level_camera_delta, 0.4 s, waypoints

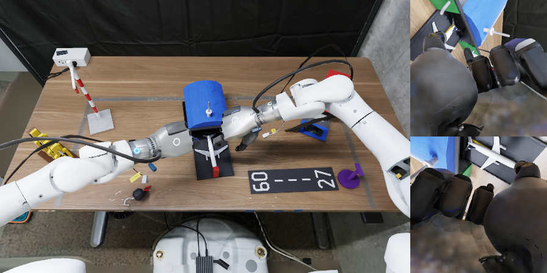R 77 736 431, -3 96 29, 97 10 -23, 45, tips -85 -136 224, -82 -192 225, -38 -138 130, -17 -140 127, 0 -150 119. L -67 707 422, -3 75 66, 87 -30 39, 38, tips -58 147 220, -58 194 221, -22 148 125, -2 150 121, 15 159 110. Camera 869, 0 85 53, 100 0 0

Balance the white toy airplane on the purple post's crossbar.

R460565495492466496491t502496499i502505500 L456472486484492487503t500500500i500500500
